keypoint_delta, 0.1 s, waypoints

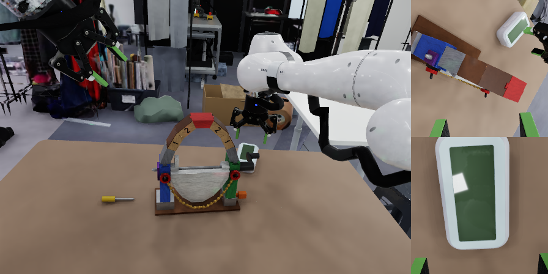R 182 477 844, 0 100 2, 97 1 -26, 87. L -181 180 581, 48 76 43, 50 -65 58, 60. Camera 593, 3 49 87, 100 -6 0

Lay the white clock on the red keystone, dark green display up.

R497506503505501497496500501 L496500498502500496509496501
